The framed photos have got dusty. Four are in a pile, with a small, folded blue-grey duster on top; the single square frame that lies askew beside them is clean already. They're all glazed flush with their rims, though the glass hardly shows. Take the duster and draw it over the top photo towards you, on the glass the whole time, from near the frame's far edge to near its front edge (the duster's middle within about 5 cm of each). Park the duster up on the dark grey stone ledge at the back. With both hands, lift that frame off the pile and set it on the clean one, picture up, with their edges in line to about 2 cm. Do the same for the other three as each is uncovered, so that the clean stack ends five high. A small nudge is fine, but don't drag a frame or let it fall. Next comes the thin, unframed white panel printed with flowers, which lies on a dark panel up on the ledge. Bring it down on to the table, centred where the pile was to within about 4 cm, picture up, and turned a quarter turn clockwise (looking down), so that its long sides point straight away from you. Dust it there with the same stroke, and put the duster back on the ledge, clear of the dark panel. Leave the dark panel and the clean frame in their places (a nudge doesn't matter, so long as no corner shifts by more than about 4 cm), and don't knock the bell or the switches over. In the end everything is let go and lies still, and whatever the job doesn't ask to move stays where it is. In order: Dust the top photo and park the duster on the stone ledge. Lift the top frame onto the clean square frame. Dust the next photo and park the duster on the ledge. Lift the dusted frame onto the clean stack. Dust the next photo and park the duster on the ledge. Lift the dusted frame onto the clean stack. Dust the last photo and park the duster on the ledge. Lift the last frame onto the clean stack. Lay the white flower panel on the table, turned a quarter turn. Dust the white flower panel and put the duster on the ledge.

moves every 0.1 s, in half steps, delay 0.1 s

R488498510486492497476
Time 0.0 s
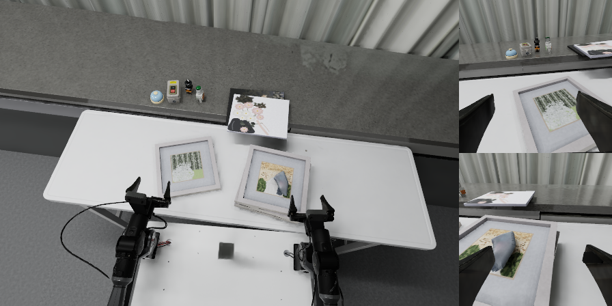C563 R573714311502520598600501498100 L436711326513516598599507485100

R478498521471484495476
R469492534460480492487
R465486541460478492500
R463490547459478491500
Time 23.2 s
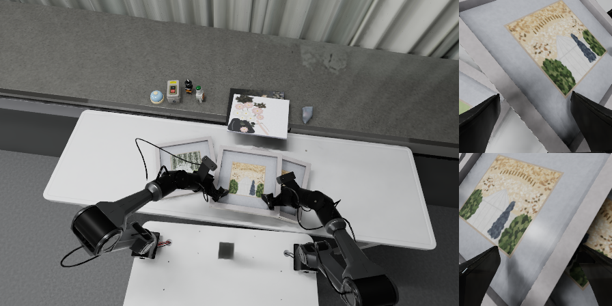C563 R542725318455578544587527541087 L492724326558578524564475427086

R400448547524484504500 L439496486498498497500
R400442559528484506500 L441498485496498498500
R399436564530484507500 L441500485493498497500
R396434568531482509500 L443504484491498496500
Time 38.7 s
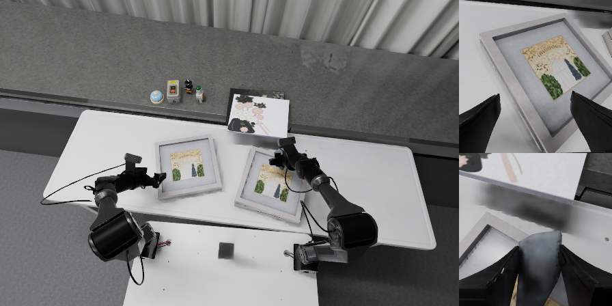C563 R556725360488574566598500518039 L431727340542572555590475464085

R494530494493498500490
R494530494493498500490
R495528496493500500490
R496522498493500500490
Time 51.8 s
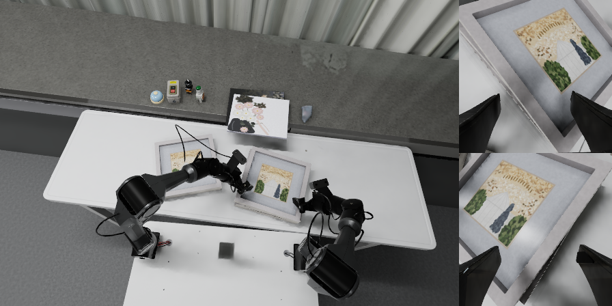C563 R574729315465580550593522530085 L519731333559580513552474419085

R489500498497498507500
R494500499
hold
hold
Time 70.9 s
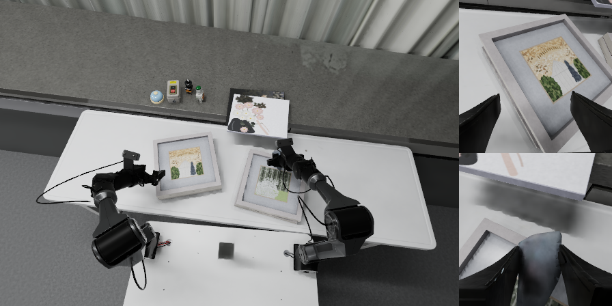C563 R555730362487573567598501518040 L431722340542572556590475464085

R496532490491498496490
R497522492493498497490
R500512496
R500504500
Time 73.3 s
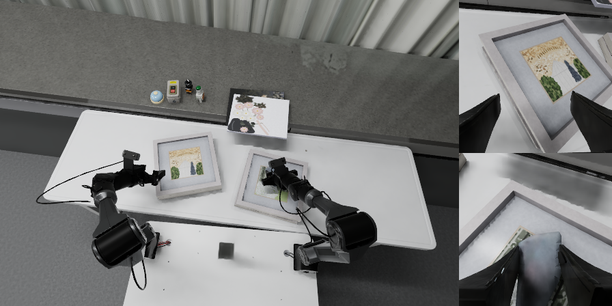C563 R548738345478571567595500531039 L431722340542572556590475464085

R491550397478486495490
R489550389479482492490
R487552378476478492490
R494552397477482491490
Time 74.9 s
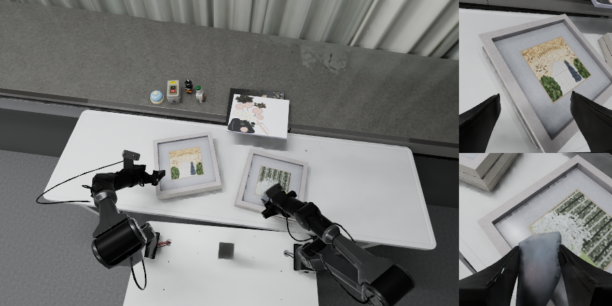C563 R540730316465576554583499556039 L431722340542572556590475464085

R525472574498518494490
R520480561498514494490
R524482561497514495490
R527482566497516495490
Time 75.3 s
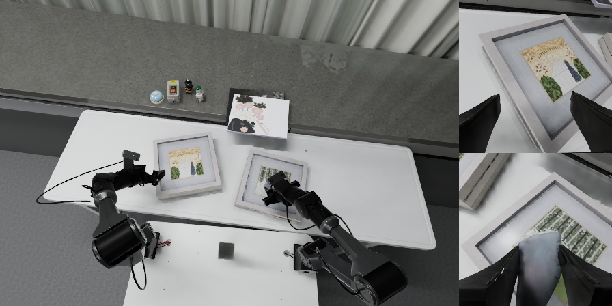C563 R543724326471576559588497548039 L431722340542572556590475464085

R532476577498518497490
R525482562498514497490
R528482563498512497490
R530480566498514497490
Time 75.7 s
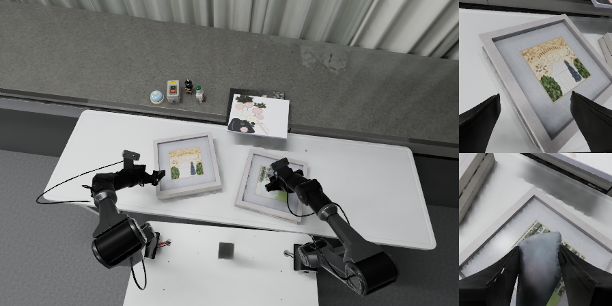C563 R547720337477575562591495540039 L431722340542572556590475464085

R536476576499516498490
R528482560498514501490
R531482561498512501490
R534482566498512501490
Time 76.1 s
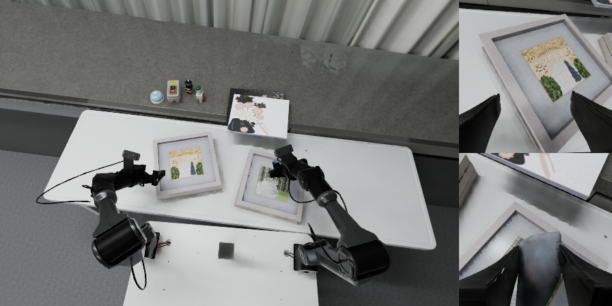C563 R552716347483575564594494533039 L431722340542572556590475464085

R538476575500514500490
R531480561500512500490
R534482561500514500490
R539482565499516503490
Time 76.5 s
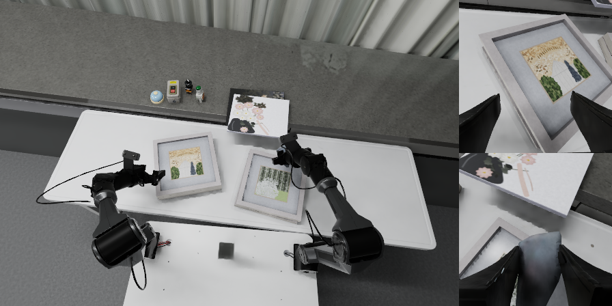C563 R557713358487575565596493528039 L431722340542572556590475464085

R547478574501516502490
R538480561501512502490
R540480560501512502490
R542480563501512502490
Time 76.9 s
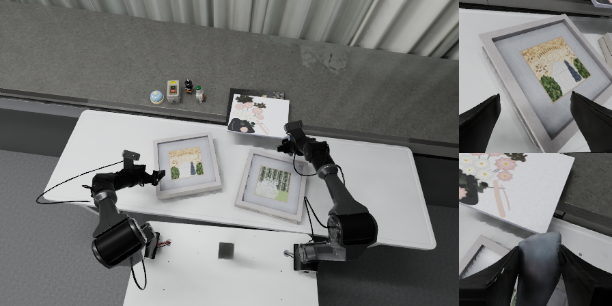C563 R563711368492575566598493520039 L431722340542572556590475464085

R548476572504514502490
R550476575504516502490
R551476577505516504490
R552476576505516504490
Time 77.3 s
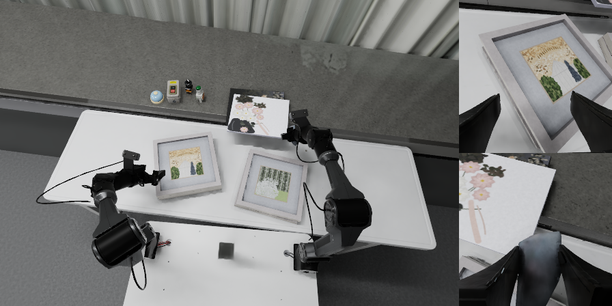C563 R569709380496575566599494513039 L431722340542572556590475464085

R556476574505516504490
R555476572505516504490
R556476571505516504490
R556476571505516504490
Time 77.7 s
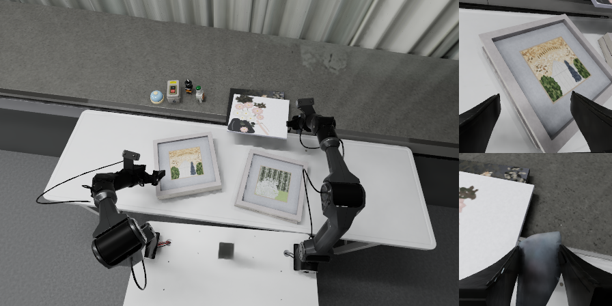C563 R577710393500575566600496505039 L431722340542572556590475464085

R558476570508516505490
R560474569508516505490
R559478567508516505490
R559478564508518505490
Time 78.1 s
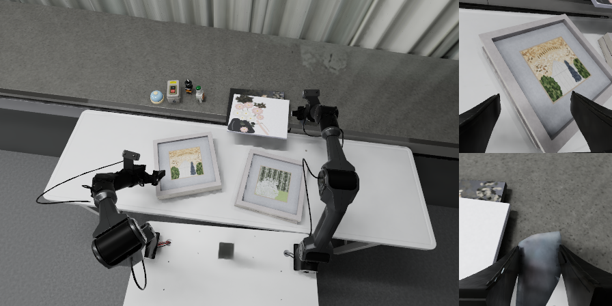C563 R585713406503575566600498497039 L431722340542572556590475464085

R558478563509518504490
R546484547509514504490
R534488531510510501490
R520484516510506501532
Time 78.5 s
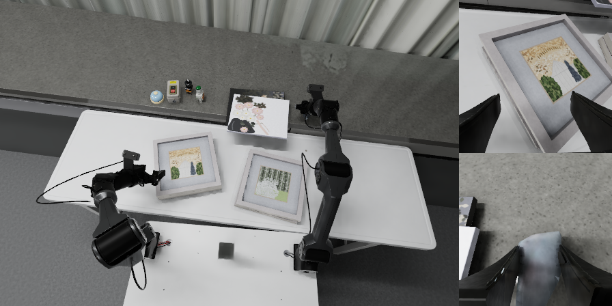C563 R592720416507576565599500489039 L431722340542572556590475464085

R514476510512502500532
R513458509515502498526
R510452505515502498507
R510446501513502499500
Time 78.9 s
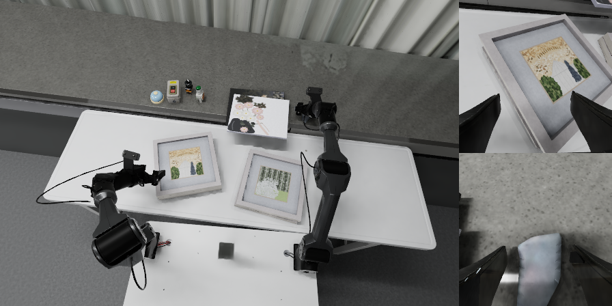C563 R593725418508576564599500488070 L431722340542572556590475464085

R509440499512502500500
R508426495512502500500
R508414490512502500500
R499402465508496502500
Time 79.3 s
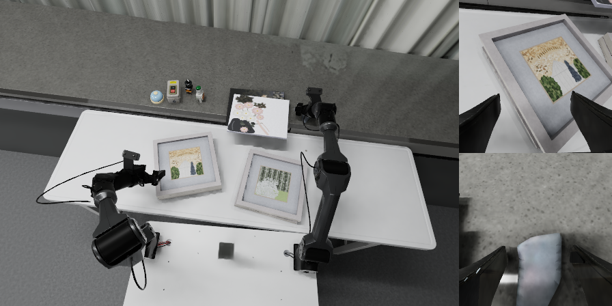C563 R593726417508576564599500488070 L431722340542572556590475464085

R490390443508492505500
R484404422506488506500 L525506498497506502500
R479428414504486507500 L552512500492514503500
R477450411501484509500 L568516499492518505500
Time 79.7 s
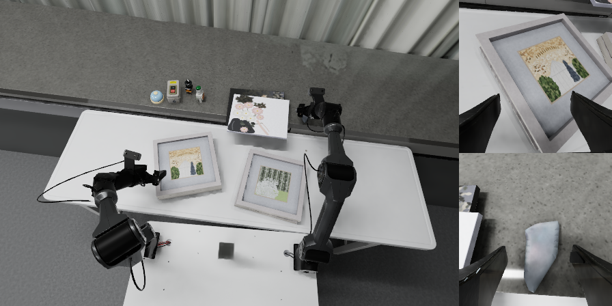C563 R591719409503578563600502492070 L434722341543572554589475462085

R481462413503486508515 L575514500493520507500
R483466414504486510515 L578510500492522510500
R484472415504486510508 L580506499492524510500
R484478415501486509500 L579498505495524510500
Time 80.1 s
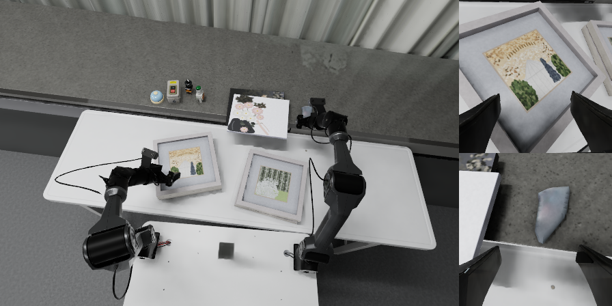C563 R587719394494581559600506501084 L448724340549575544584473453085

R486484414501488509500 L576492509498524511500
R486490414499488510500 L577488510499522510500
R486494414499488510500 L577486510500522512500
R486500414500488512500 L578484512502520511500
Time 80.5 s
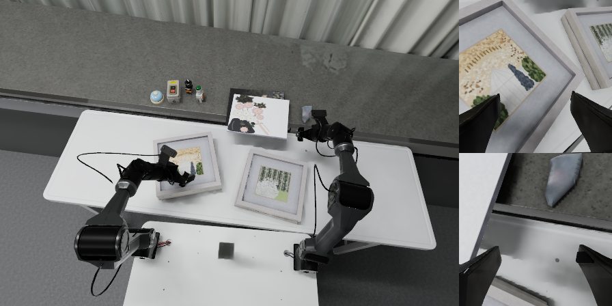C563 R585720380487582555599510508085 L462723338553578532576472442085

R486502414500488512500 L578482515505520511500
R483506414499488513500 L578482515506518510500
R483508414499488513500 L580482514508516509500
R481512413499486513500 L580482514510516508500
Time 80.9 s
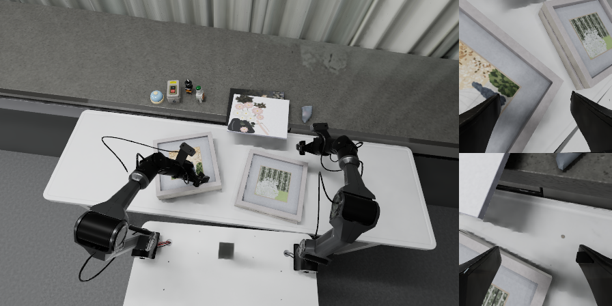C563 R584723367481583553598513515085 L477722337554581521569471434085

R478516410497486514500 L582484514511516507500
R475518407495484515500 L582486514513516506500
R472518407496484517500 L584488513513516506500
R467518407497484518500 L584494513513514506500
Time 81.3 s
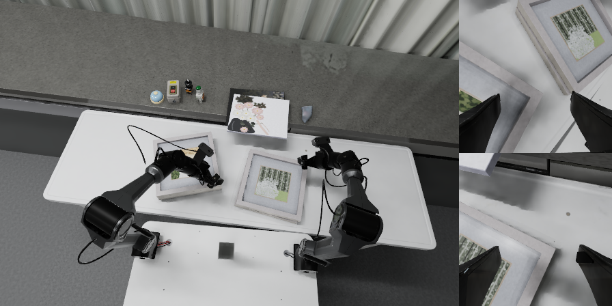C563 R585726353477583552597514520085 L490723335553584513563472428085

R463520408497484518500 L586498512515514505500
R461520409496484519500 L584500513515514505500
R457520409497484521500 L581510513514514503500
R453520411497484521500 L577514513514514503500
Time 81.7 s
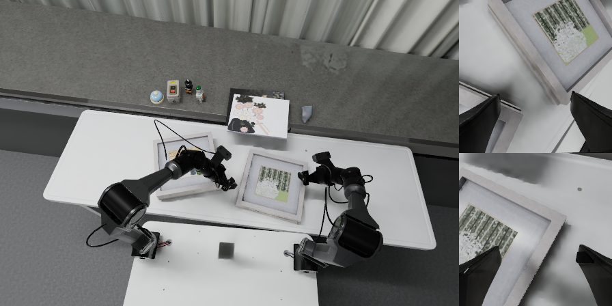C563 R583730339473583550595515526085 L503727332550587506558472423085

R453518418498484523500 L570516513515512502500
R455512436498486523500 L555504515519510500500
R454508446498488523500 L541496519519508497500
R452506454498490523500 L531490523518506495500
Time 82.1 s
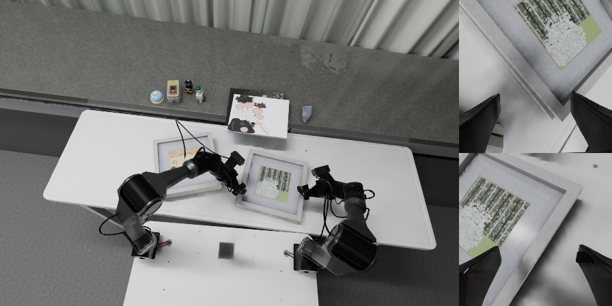C563 R582733328470583548594516532085 L512734330546589500554472420085

R452504457497490525500 L528486525518506495500
R453504463497492525500 L525482524518506495500
R454500468497492525500 L525478524520506494500
R454500472499492524500 L522476524520506494500
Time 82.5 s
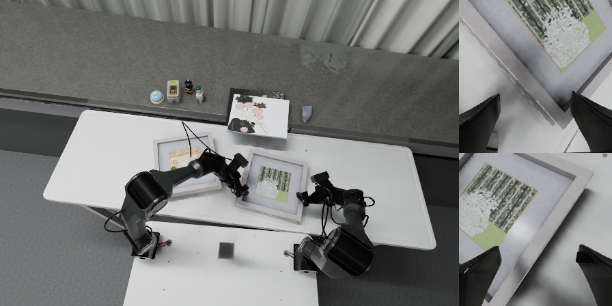C563 R581735323469583547593516534085 L515738329544590498553472420085

R452500473497492525500 L522476524520504494500
R453500475497492525500 L520476525519504493500
R453498475497494525500 L520474525519504493500
R454496479497494525500 L519472526521504492500
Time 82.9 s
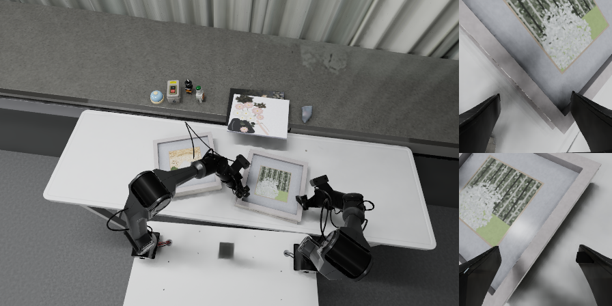C563 R580736320468583547592516535085 L516739329543590497552473419085

R457496484497494525500 L519468526521504492500
R458494489497494525500 L519464526521504492500
R458494489497494525500 L516464525521504492500
R458494489497494525500 L516464525521504492500
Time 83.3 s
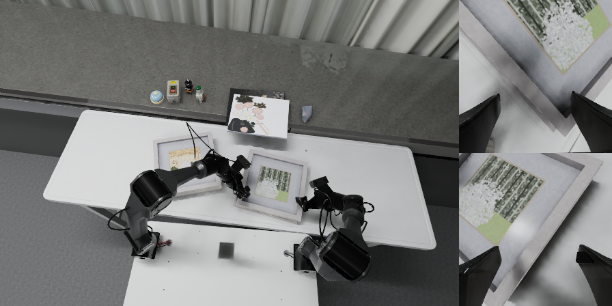C563 R580736319468582547592516535085 L516740329543590497552473419085

R458494489497494525500 L514464526521504492500
R461496491498494523500 L512468523516502492500
R471496492497496518500 L508474516513502494500
R480498494497496514500 L505484508507502496500
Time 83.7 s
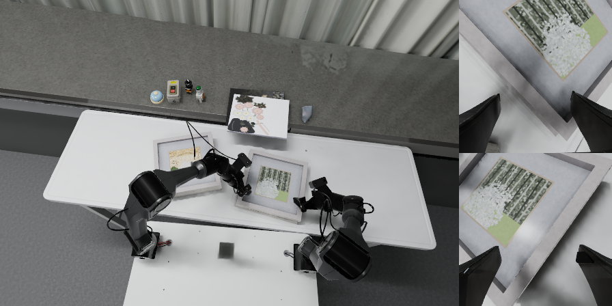C563 R576735318462580546591522536085 L518738331545589502551477417085

R488498496498498508500 L502492503
R493500497
hold
hold
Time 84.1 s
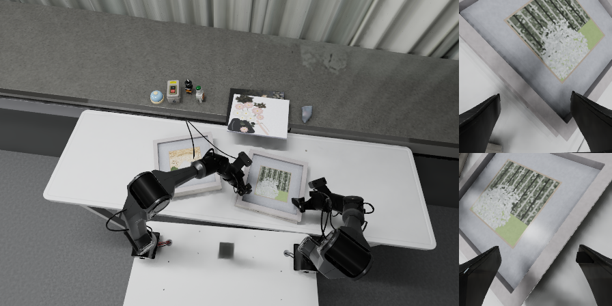C563 R575735318458579545589526537085 L518736332546589504550478416085

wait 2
R497514499 L503516498
R494530499 L505534497
R491534501 L510544496
R490530504 L510552489
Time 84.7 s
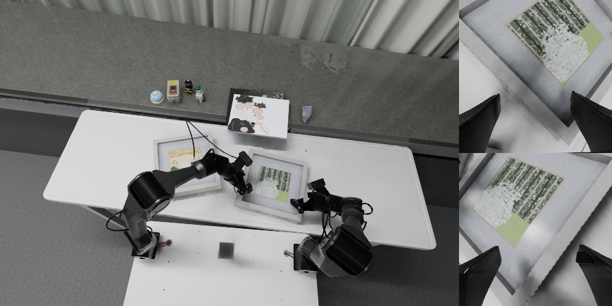C563 R573738317457578545589528537085 L519737333547588506549479415085

R490524504 L507550489
R490522504500498496500 L507544489
R491518501499496498500 L504536488
R491514501 L502530489
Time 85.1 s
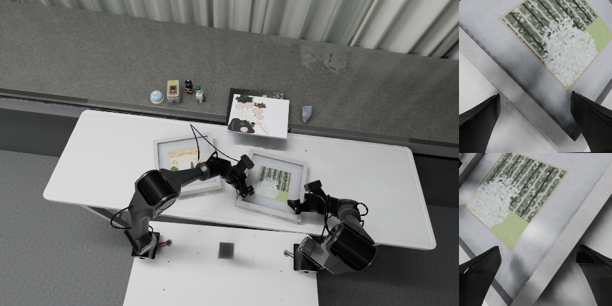C563 R572742317457578545589528536085 L521742332548588506549479416085

R483506496499494503500 L505520485497502502500
R473500491500490507500 L510514482498504501500
R460492485499486513500 L521506477499504498500
R445488480497482518500 L531498471498506494500
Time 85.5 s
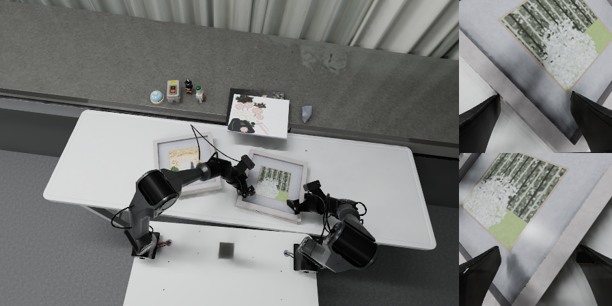C563 R572743318458578545589527536085 L522742332548587506549479416085

R444482483498482520500 L536482475500506493500
R443476484501480521500 L540468477504506491500
R444462486503482519500 L541448479507506489500
R445446488507482519500 L542430481510506486500
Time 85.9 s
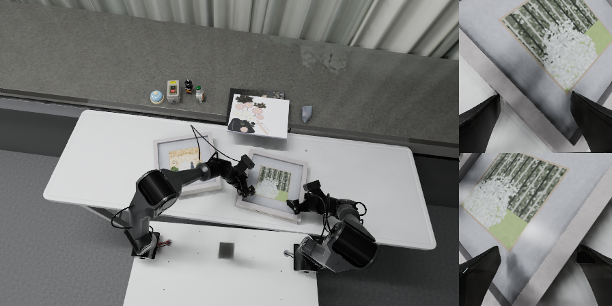C563 R571742318457578545589528536086 L522742332548587506551478417085

R448438488509482518500 L542420481512508485500
R451436490510480515500 L542416481514510484500
R451450490507480515500 L544430479512510485500
R452464488505480516500 L543444478510510486500
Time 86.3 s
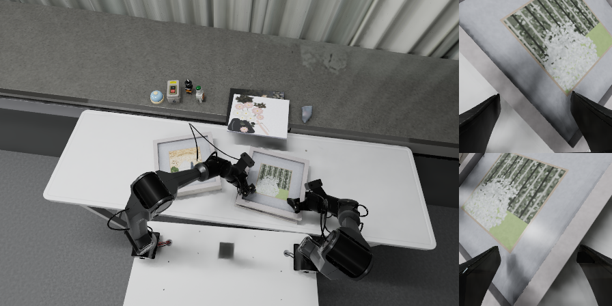C563 R571737318458577548590527535086 L522737333549587509552480417085

R452474488502480515500 L544454477509510487500
R452476488502480515500 L544458477509510487500
R452476488502480515500 L544458479509510487500
R452474488503480517500 L544458479509512487500
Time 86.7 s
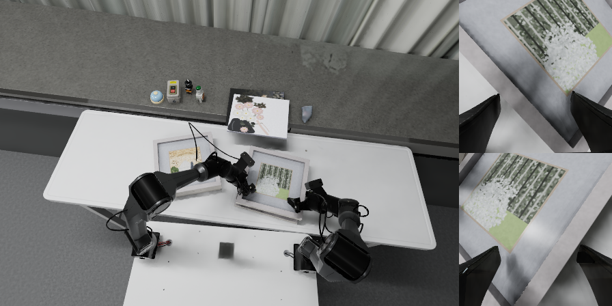C563 R571736318458577548590527535086 L522736333549587510552480417085

R452476488503480517500 L544458479509512487500
R452476488502480515500 L544458479509512487500
R447450476502488515500 L537434465508510486500
R441426466502496515500 L531412448508510486500
R422420462501496516500 L506410442508506486500
R407428464499492517500 L484422441506504487500
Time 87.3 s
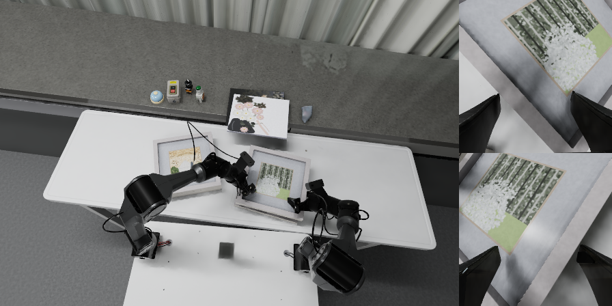C563 R570733317460576551591525533086 L521732331549586510552480417086

R392446476500484514500 L466446453505502490500
R390458487500480512500 L457464466504500491500
R394464496502480511500 L455474477505498492500
R396466507505480508500 L454478484506498491500
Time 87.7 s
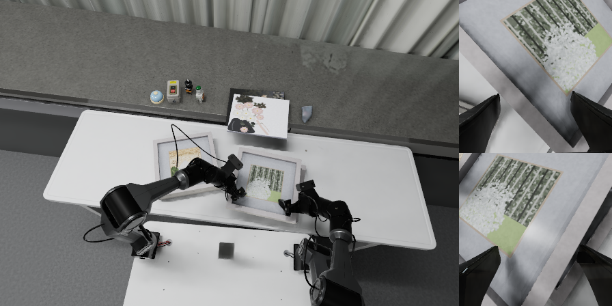C563 R558726313459577549590526534086 L509726325548587512556480420086

R400464518509482506500 L453480489506496491500
R404460528512484504500 L452482495506496491500
R404454539517486504500 L453484497504494491500
R404450551520488506500 L450486499502494492500
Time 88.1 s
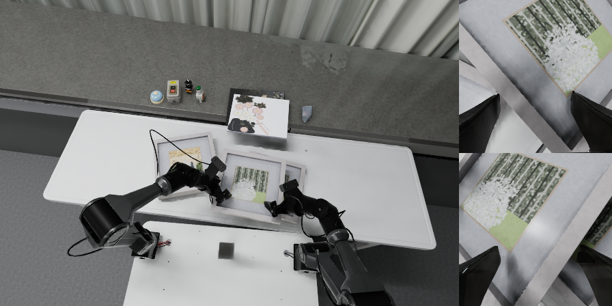C563 R544726312454578543586527543086 L494725323546587515561481423086

R405446560525488506500 L451490500500492493500
R402438569530490507500 L448492500498492494500
R399434576534490509500 L447496498496490493500
R398430578535488511500 L444500497494490494500
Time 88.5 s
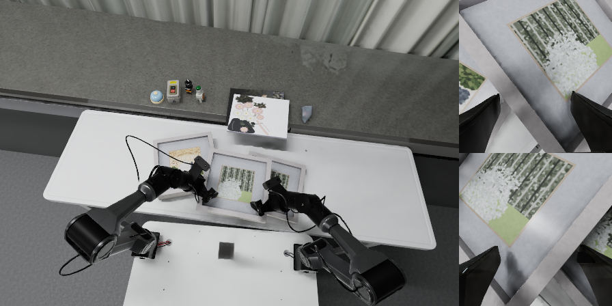C563 R531727313452580535582528549086 L482724324546587520567481428086

R396426582538488511500 L443504496491490494500
R392422584539488513500 L443506496490490495500
R390420584538488516500 L444508493489490493500
R389418587538488516500 L447510495486492492500
